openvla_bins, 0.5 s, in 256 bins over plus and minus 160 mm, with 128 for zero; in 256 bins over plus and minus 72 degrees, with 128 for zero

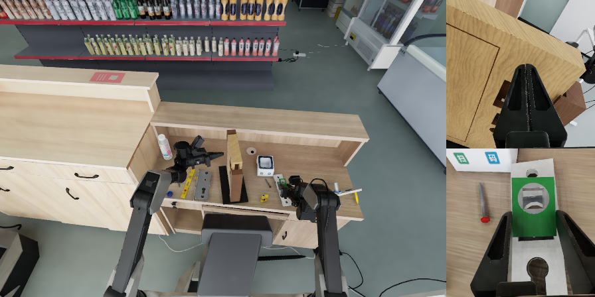R 331 199 1091, -18 -33 93, 98 -1 19, 35. L -9 25 909, 95 -21 21, 28 40 -87, 0. Camera 1013, 0 -65 -76

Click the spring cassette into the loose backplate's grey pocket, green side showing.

125 131 133 127 128 128 0 128 128 128 128 128 128 0
